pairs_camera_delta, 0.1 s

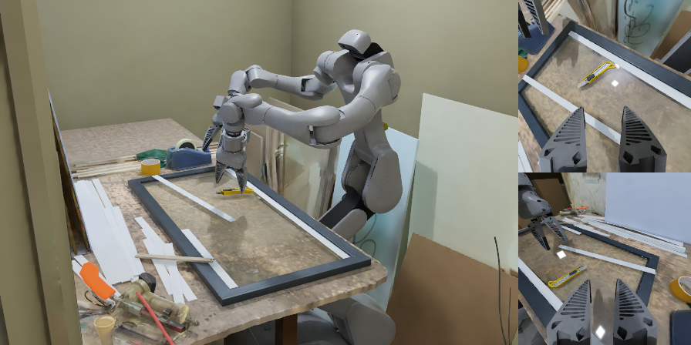R -190 -94 2210, -34 87 -37, -88 -16 45, 59. L -102 44 1962, -8 74 67, 89 35 -28, 89. Camera 816, 0 -94 -34

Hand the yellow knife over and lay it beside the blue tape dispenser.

R: position x=-2 y=+0 z=+1 rotation rx=+0.1 ry=-0.1 rz=+0.0 grip=-1 | L: position x=-8 y=-10 z=+24 rotation rx=-4.0 ry=+8.1 rz=+5.3 grip=-5
